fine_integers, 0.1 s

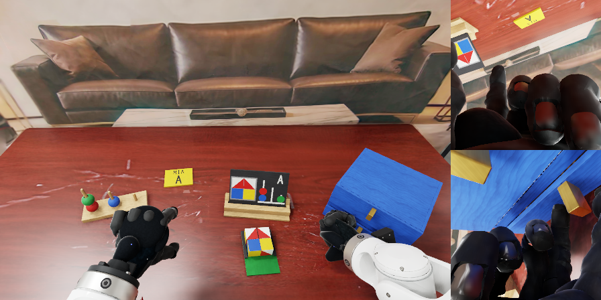R 484 -339 28, 27 -79 -56, -87 -45 21, 24, tips -52 -138 167, -25 -167 160, -30 -151 102, -14 -149 95, -3 -130 70. L 419 109 153, 45 -36 -82, 89 16 42, 43, tips -35 129 203, -16 173 194, -1 133 118, 2 131 100, 14 126 83. Camera 165 -9 616, 73 1 -68, 1 -100 0
48380,-33936,2804,20429,-10973,9075,2437,-5216,-13808,16708,-2512,-16653,16039,-3026,-15076,10172,-1378,-14920,9520,-261,-13009,6953,41911,10895,15333,17190,18543,562,4338,-3465,12874,20342,-1615,17334,19397,-77,13328,11805,217,13130,9959,1416,12600,8332

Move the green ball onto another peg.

48360,-33935,2790,20436,-10964,9064,2818,-5168,-13855,16705,-2477,-16595,16004,-3027,-15076,10171,-1386,-14915,9507,-262,-13009,6951,43040,13095,16145,16110,18987,454,4286,-3466,12873,20342,-1615,17335,19397,-89,13326,11787,216,13130,9959,1430,12593,8350
